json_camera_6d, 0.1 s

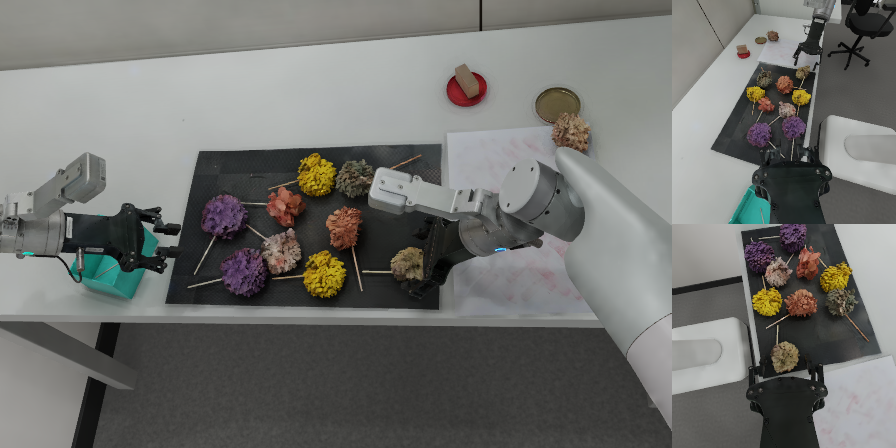R 110 47 865, -41 27 87, 24 -89 39, 70. L -222 22 858, 84 8 53, 22 85 -48, 28. Camera 853, -19 -44 -88
{"right": {"position": [0.110, 0.047, 0.865], "rotation": [-0.880, -0.366, -0.302, 0.237, -0.890, 0.389], "gripper": 0.070}, "left": {"position": [-0.222, 0.022, 0.858], "rotation": [0.493, -0.524, -0.695, 0.220, 0.848, -0.482], "gripper": 0.028}}

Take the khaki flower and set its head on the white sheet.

{"right": {"position": [0.109, 0.057, 0.885], "rotation": [-0.881, -0.366, -0.299, 0.237, -0.889, 0.392], "gripper": 0.070}, "left": {"position": [-0.222, 0.022, 0.858], "rotation": [0.494, -0.524, -0.694, 0.221, 0.847, -0.483], "gripper": 0.028}}
